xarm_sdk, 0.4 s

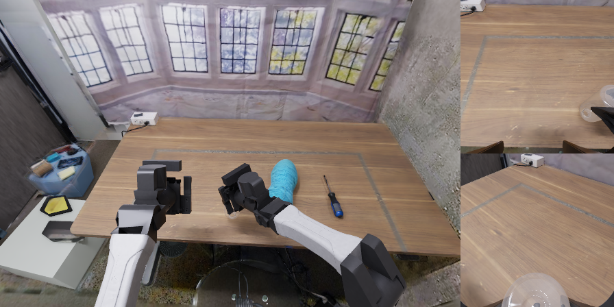R 400 92 140, 66 57 -50, 65 -76 -1, 58. L 311 254 247, 76 1 -65, 1 -100 0, 74. Camera -46 61 842, 69 5 -72, 5 -100 -2
right.set_servo_cartesian([399.8, 92.5, 140.2, -178.9, -60.1, 39.6])
right.set_gripper_position(671)
left.set_servo_cartesian([310.9, 254.3, 247.4, 179.8, -49.2, 0.7])
left.set_gripper_position(844)

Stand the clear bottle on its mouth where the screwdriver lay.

right.set_servo_cartesian([399.3, 93.1, 137.4, -179.8, -60.0, 40.7])
right.set_gripper_position(465)
left.set_servo_cartesian([310.9, 254.3, 247.4, 179.6, -49.3, 0.8])
left.set_gripper_position(841)
